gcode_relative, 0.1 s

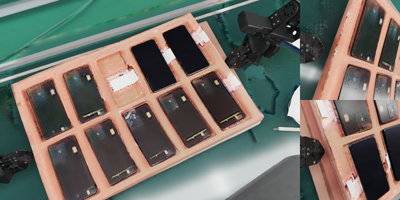R 432 -346 74, 17 44 -88, 93 -36 0, 0. L 435 273 58, 20 -59 -78, -94 -33 1, 0. Camera 152 56 839, 34 -17 -93, -45 -89 0

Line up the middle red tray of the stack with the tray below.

T1 G91 G1 X0.2 Y0.3 Z-2.0 A0.4 B-0.3 C0.7 S0.0
T2 G91 G1 X0.1 Y0.2 Z-1.6 A1.5 B0.5 C0.1 S0.0
